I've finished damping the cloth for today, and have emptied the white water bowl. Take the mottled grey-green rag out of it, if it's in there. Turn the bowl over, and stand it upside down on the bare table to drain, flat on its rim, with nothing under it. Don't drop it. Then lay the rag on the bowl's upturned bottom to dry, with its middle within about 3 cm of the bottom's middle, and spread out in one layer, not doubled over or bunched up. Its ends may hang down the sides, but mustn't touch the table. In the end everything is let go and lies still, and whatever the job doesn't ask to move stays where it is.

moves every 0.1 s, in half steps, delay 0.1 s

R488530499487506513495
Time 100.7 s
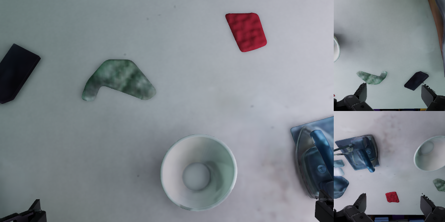C574 R581661260498588548400500495087 L437663254498589546400500497087

R474558496474512524495
R460592494458518538489
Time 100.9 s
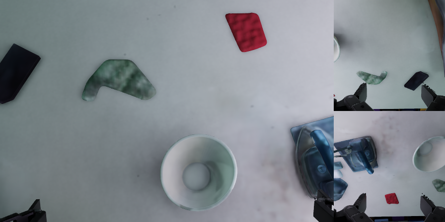C574 R579666260493591541400492499083 L437663254498589546400500497087

R454602494454522542494
R450612494450524546488
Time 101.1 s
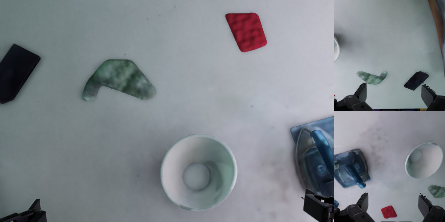C574 R575675260483594529402480507077 L437663254498589546400500497087

R448610493450524546493
R448612493450522548487
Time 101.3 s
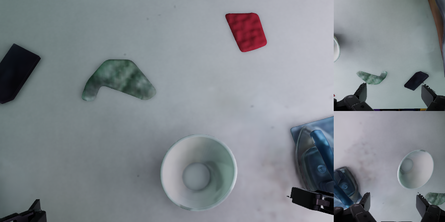C574 R570685259471594515407468519070 L437663254498589546400500497087

R448610493450524548493
R450610494450524546487
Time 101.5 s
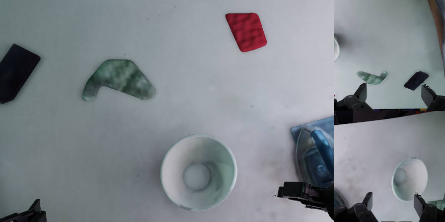C574 R566695258457590503415458532063 L437663254498589546400500497087

R448610493450524546493
R448610493450522546487
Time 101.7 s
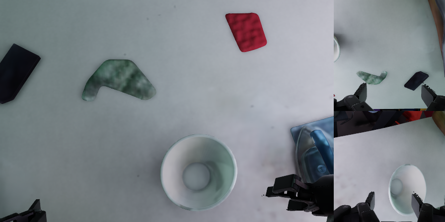C574 R561705258444583493424453545057 L437663254498589546400500497087

R448608493450522546494
R448600495461518535491
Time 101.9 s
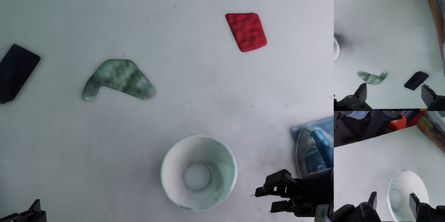C574 R556715257432572485435451558051 L437663254498589546400500497087

R446592497472512526500
R456566500489506511500
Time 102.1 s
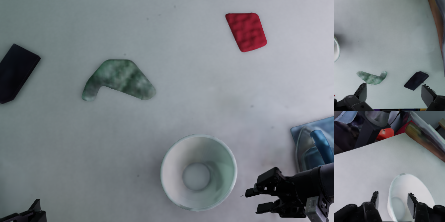C574 R551724257425564481442451565048 L437663254498589546400500497087

R466546499495502506500
R484520501
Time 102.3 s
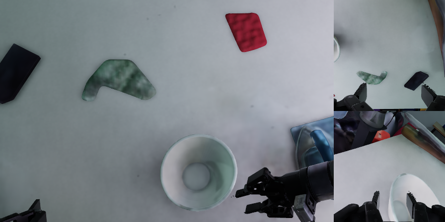C574 R548729257424562481444451567047 L437663254498589546400500497087

R492508499
hold
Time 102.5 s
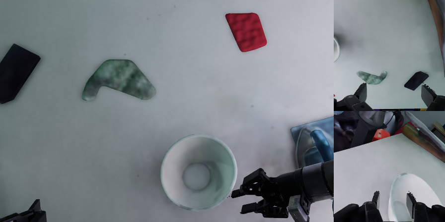C574 R547730257424562481444451567047 L437663254498589546400500497087

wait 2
R486516503
R474532504
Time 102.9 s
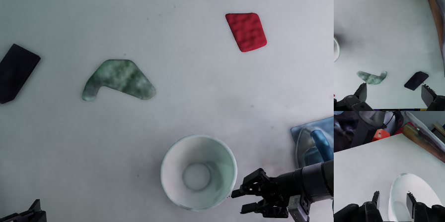C574 R547730257424562481444451567047 L437663254498589546400500497087

R462548503
R460552500
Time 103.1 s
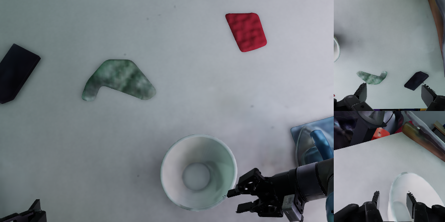C574 R543734257424562481444451567047 L437663254498589546400500497087

R460550500
R462546501
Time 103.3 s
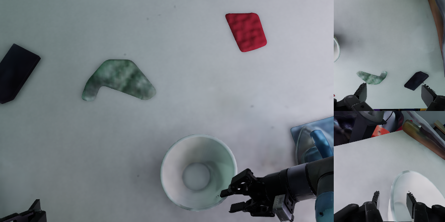C574 R540739257424562481444451567047 L437663254498589546400500497087

R472534500
R478526500
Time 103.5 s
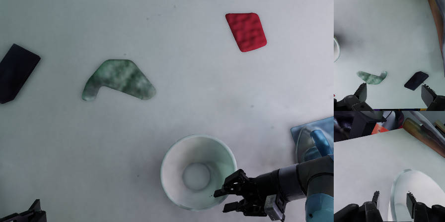C574 R536743257424562481444451567047 L437663254498589546400500497087

R490514499500502500460
R494506499500502500460
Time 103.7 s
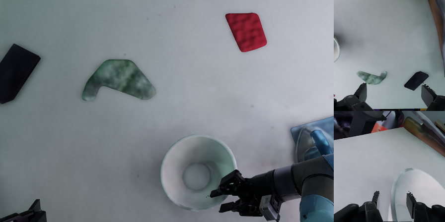C574 R535744257424562481444451567047 L437663254498589546400500497087

R500502500500500500460
R500500500500500500469
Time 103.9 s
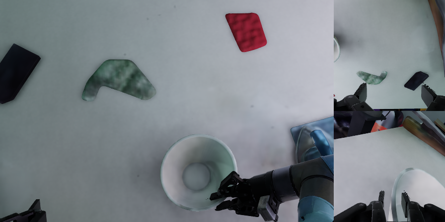C574 R535744257424562481444451567015 L437663254498589546400500497087

R500500500500500500485
R500500500500500500491
